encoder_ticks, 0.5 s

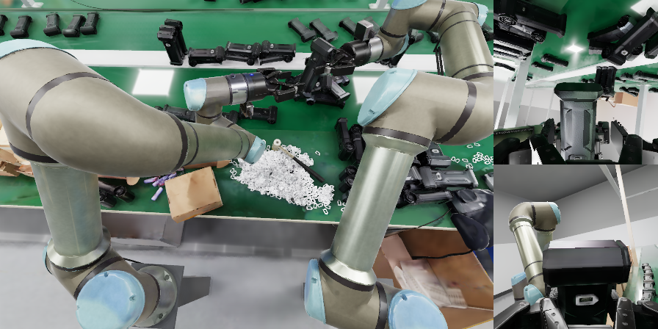R joints 74 -33 40 0 -43 6, 624 -138 282, -44 89 8, 87 45 -18, 52. L joints 56 -56 110 -220 -121 -3, 596 -88 252, 43 -88 -22, 87 47 -18, 66. Camera 69 7 766, 43 6 -90, 6 -100 -3
2891,1677,2498,2043,1563,2120,52,2691,1408,3300,-451,677,2019,66

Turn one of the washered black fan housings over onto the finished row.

2891,1677,2498,2043,1563,2120,11,2652,1451,3239,-432,727,2017,66
